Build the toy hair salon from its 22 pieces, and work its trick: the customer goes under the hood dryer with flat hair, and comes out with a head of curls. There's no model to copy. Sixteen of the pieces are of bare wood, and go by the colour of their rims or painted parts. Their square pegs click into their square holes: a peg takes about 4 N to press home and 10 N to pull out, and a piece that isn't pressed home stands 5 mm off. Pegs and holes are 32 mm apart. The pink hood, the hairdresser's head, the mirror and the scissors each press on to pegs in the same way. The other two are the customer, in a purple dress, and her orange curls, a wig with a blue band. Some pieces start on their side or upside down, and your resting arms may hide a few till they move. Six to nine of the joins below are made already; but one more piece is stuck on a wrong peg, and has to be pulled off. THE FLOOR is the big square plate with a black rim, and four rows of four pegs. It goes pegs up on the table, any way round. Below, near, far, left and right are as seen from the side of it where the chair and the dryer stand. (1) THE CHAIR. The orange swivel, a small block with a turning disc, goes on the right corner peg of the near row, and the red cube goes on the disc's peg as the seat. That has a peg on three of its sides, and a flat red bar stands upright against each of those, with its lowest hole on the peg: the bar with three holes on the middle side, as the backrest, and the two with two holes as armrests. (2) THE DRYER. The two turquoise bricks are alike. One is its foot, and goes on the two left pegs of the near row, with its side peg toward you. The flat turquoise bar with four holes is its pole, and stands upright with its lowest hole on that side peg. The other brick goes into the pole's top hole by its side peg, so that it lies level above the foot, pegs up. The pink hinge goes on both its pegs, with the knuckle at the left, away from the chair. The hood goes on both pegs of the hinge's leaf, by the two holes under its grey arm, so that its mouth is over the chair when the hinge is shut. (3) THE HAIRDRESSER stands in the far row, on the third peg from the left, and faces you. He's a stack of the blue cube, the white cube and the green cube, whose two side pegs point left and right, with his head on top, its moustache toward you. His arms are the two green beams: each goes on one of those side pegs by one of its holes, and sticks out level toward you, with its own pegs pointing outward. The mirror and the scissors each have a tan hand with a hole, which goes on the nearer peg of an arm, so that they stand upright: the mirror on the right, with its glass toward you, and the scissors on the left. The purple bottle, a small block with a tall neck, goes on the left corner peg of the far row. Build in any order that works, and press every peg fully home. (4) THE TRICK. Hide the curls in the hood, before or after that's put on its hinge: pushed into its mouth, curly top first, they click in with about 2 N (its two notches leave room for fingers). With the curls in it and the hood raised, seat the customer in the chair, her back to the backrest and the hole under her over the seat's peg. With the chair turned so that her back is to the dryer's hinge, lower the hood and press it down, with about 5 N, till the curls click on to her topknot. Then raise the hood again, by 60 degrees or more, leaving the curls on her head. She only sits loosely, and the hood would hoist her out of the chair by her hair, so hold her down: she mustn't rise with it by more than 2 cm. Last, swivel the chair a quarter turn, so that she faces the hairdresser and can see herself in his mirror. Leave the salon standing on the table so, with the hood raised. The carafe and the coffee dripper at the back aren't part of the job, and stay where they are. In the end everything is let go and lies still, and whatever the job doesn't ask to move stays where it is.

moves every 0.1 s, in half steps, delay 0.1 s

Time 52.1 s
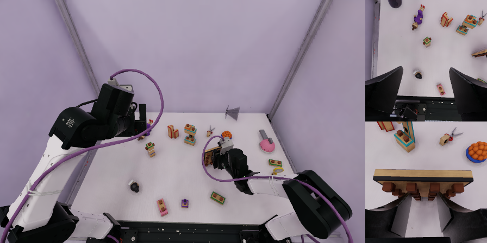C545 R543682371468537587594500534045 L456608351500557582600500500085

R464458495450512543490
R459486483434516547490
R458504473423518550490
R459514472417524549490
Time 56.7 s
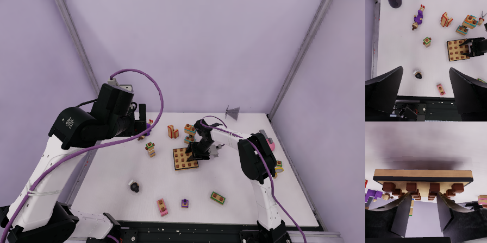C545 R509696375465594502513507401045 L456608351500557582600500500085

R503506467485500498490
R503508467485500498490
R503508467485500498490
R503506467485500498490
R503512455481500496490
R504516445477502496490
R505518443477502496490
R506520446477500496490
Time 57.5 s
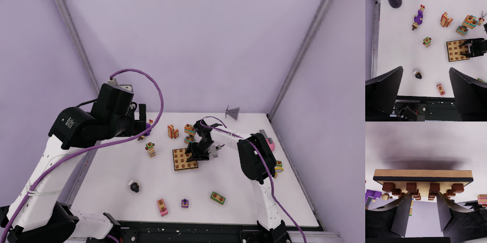C545 R508697373465594501513506401045 L456608351500557582600500500085

R505518455480500498490
R503516463483500497490
R504522465485500498490
R504524470486500496490
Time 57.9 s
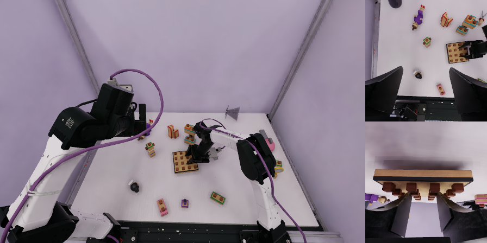C545 R508699371465594498513503401045 L456608351500557582600500500085

R503526471488500497490
R502524476489500498490
R501522478491500499490
R501516478489500498490
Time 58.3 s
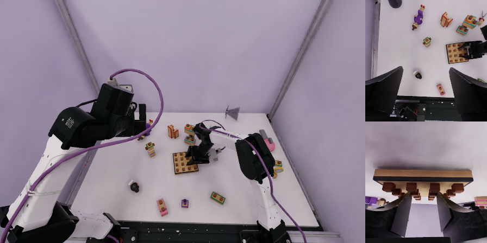C545 R509701371466594498513502401045 L456608351500557582600500500085

R502514476489500498490
R502514476489500498490
R502514476489500498490
R502514476489500498490
R502514476489500498490
R502514476489500498490
R503514479490500497490
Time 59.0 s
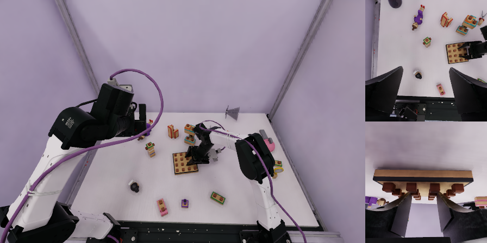C545 R508701371465594497513502401045 L456608351500557582600500500085

R504512481493500496490
R506510485494500494490
R505510487496500495490
R499498490497498501490 L518496517506504497500
R491486495499496506490 L536492534513508494500
R492486493499496506516 L566488561524516491500
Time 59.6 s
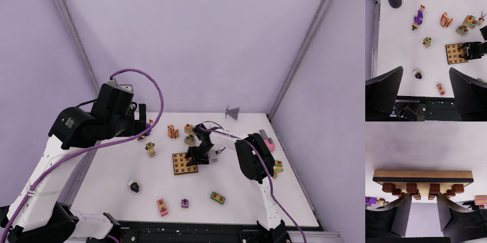C545 R508701370464593496512501401045 L456608351501557583600499500085

R493488492498498503516 L590486584530522487500
R494488494498498503515 L612492602538530485500
R498490496 L627494612545534482500
R501478498 L629522613547534483500
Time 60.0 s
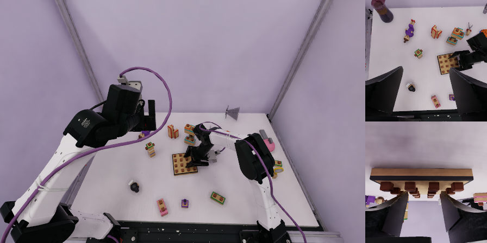C545 R507701369461592494513500401060 L465609361509547588600496492085

R504466500 L625536607549532482500
R516442496506494494500 L610556593548528481500
R528416491511490493500 L595564580546524480500
R550386481520480489500 L583566568546522480500
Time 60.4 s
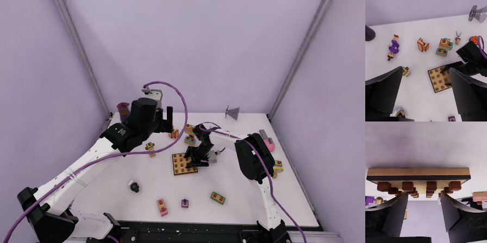C545 R507700368462592493514498401060 L480624374522535591598495479085

R572358475530472485500 L577570563543520481500
R592344468535464479500 L576578560542520483500
R605350461536460474500 L576588560539518483500
R615364456531458470500 L572594555538518485500
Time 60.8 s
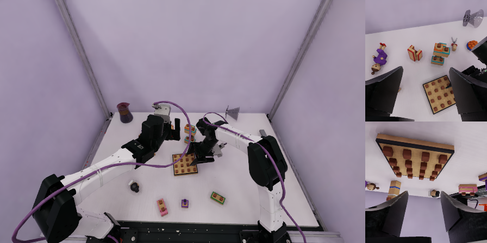C545 R512684364466594498526508404060 L488642382528521593596494472085

R623372455529458466500 L568586551538518485500
R628384449530454464500 L562574545540516486500
R633394441529450461500 L558564540540516486500
R638418436527448458500 L553554533538514485500
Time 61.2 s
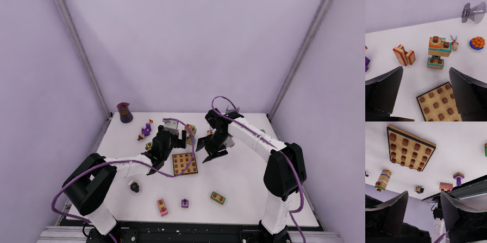C545 R525667357475597504546516412060 L496664390533512593594495467085

R640436437525446457500 L547548527536514486500
R636460440523448456500 L541540521532514488500
R632480440519450455500 L537536519531514490500
R623492442513454457500 L538516526527512490500
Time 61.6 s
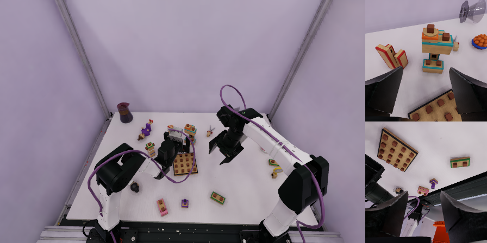C545 R540659349487599511567517428060 L501678395537503593593496463085

R613494452511456460500 L540498535524510491500
R604494460511462465500 L536476537521508491500
R594492464510466467500 L533470535517508494500
R582490469511470469500 L523482520511508497500
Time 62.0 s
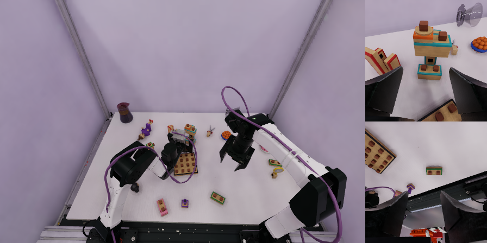C545 R553660342498599513582509443060 L506680400539494592592496461085

R574488476509474473500 L514498508506508501500
R560488484507484479500 L506510501502506504500
R549488491506490482500 L504512500502506504500
R538486494506496485500 L504512500502506504500
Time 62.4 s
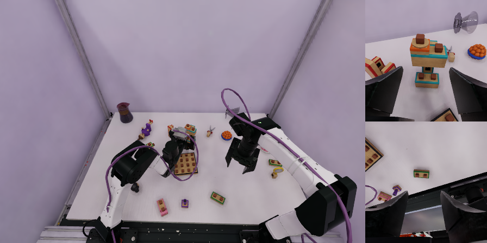C545 R558660339503599515588504453060 L508678402539491591592495460085

R534486494505498487500 L504512500502506504500
R533486496505498487500 L504512500502506504500
R531486495504498489500 L504512500502506504500
R531486495504500489500 L504512500502506504500
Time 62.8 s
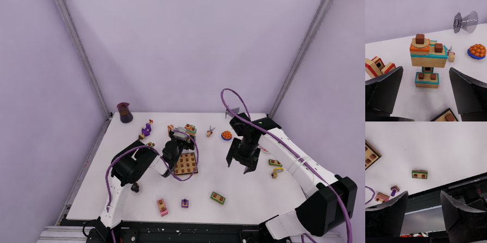C545 R559660339504599516589503454060 L508678402540491591591496460085

R529486494504500489500 L502510501
R529486494504500489500
R531486495504500489500 L498494503
R531486495506500490500 L496490502
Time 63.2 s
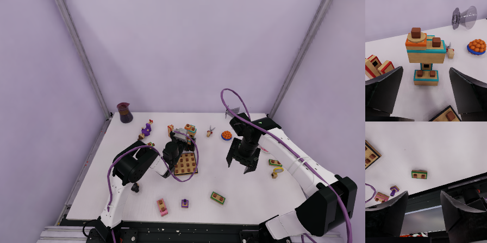C545 R559660339505599516589503454060 L509680401542492590590498457085

R531486495506500490500 L496492502
R529486494506500490500 L496492502
R529486494506500490500 L496494502
R530486496506500490500 L496492502
R530484496506500490500 L496494502
R530484496506500490500 L496494502
R528484495506500490500 L496494502
R528484495506500490500 L496494502
R530484496506500490500 L496494502
R530484496506500490500 L496494502
R530484496506500490500 L496496502
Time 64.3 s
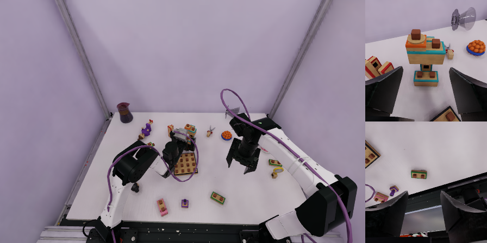C545 R559661338505599515589503454060 L509680401543491590590498457085

R530484496506500490500 L496498502
R530484496506502490500
R525486496505502491500
R518488497504502493500
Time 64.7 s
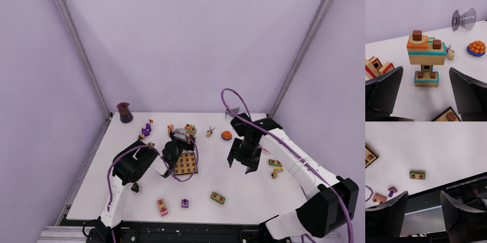C545 R561660338507598517589502454060 L509679401542491590590497457085

R512492500
R511494502
R509494501
R509494501
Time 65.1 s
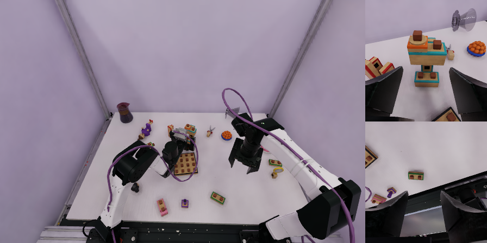C545 R562659338508598517589501454060 L509679402542491590590497457085

R509494501 L506498510
R509494501 L510496519
R509494501 L513498521
R507494500 L511504520
R504494500 L509516517494500503500
R502494501 L510520515493500505500
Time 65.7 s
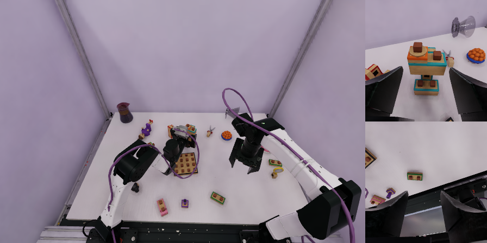C545 R563659338509598517589500454060 L510676405542487590591497458085

R501496503 L508520514493500505500
R501496503 L508518514493502505500
R501496503 L508518514493502505500
R501496503 L508518514493502505500
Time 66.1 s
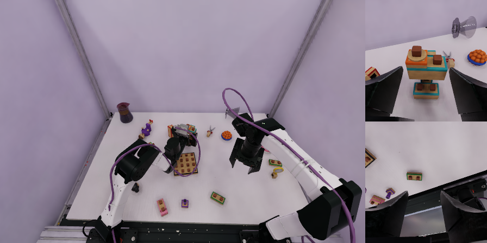C545 R563659338509598517589499454060 L511676407542487590591497458085

R499496502 L507518508494500503500
R499496502 L505520503493500505500
R499496502 L503520499494500503500
R499496502 L503518499494500503500
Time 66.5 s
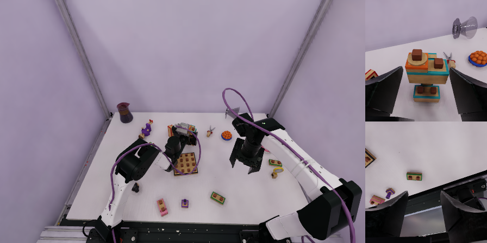C545 R563659338510598517589499454060 L512676409542487590591497458085

R499496502 L503518499494500503500
R499496502 L503516499494500503500
R499496502 L503516499494500503500
R499496502 L503516499494500503500
R498498503 L503516499494500503500
R498498503 L503516499494500503500
L503514499495500501500
L503510499
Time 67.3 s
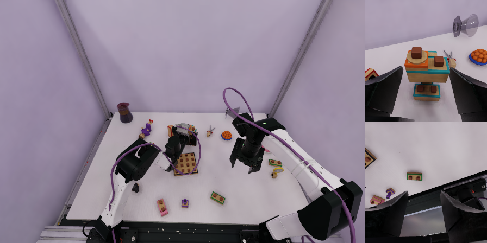C545 R563659338509598518589500454060 L512677409542489590591497458085

L503506499
hold
hold
L501500498498500499460
